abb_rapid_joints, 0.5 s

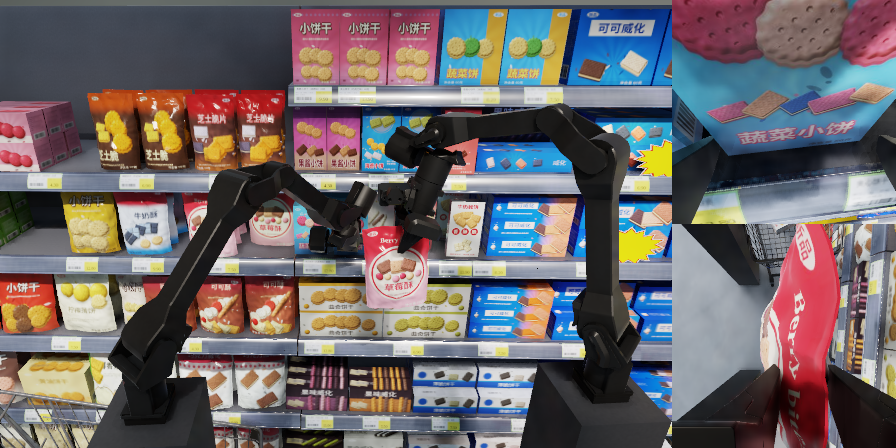R joints 42 102 89 -64 -15 -45, 251 -72 142, -2 33 -94, 100 -2 -2, 21. L joints -43 135 95 -5 -24 -22, 478 7 25, 75 -14 -65, -19 -98 -1, 86. Camera -554 105 538, 92 -5 -39, -6 -100 0
T_ROB_R: MoveAbsJ [42.4,102.4,88.7,-63.6,-15.1,-44.7], vmax, fine, tool0;
T_ROB_R: g_MoveTo 20.6;
T_ROB_L: MoveAbsJ [-43.4,135.2,94.8,-5.2,-24.3,-21.9], vmax, fine, tool0;
T_ROB_L: g_MoveTo 86.0;

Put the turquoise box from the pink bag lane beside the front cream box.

T_ROB_R: g_MoveTo 12.5;
T_ROB_L: MoveAbsJ [-42.9,136.6,97.5,-6.2,-24.1,-21.9], vmax, fine, tool0;
